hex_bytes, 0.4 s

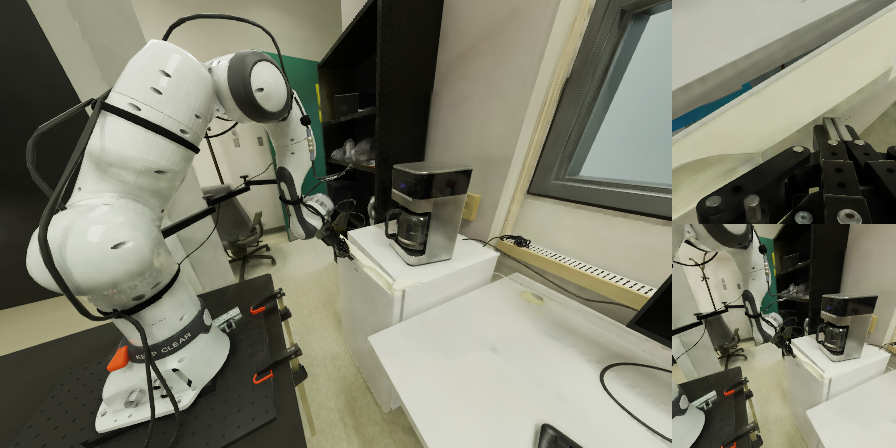R 37 485 680, 62 78 -7, -14 3 -99, 0. Camera 642, -3 42 91, 100 7 0

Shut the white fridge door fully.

8327C882B80581A7B5FEC
